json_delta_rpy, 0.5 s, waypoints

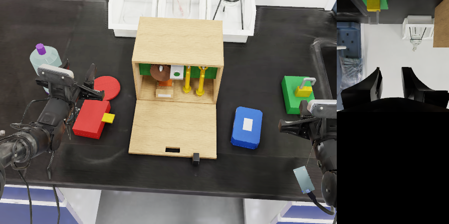R 461 -306 223, 97 -1 -26, 1 100 -1, 26. L 576 248 182, 99 -15 -7, 16 98 11, 52. Camera 17 -17 816, 56 4 -82, 7 -100 0

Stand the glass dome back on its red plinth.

{"right": {"position": {"x": -0.1, "y": 0.0, "z": -0.2}}, "left": {"position": {"x": 27.0, "y": 115.4, "z": -5.2}, "rotation": {"roll": -4.5, "pitch": 7.9, "yaw": 3.2}, "grip": 0.54}}
